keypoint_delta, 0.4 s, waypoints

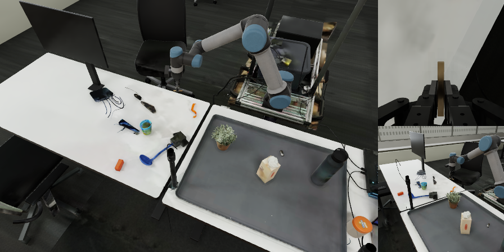R -76 1065 1233, 0 100 0, 1 0 100, 7. Camera 1138, 0 77 64, 100 0 0

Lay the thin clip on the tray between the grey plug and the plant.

R610492400501499507501499494
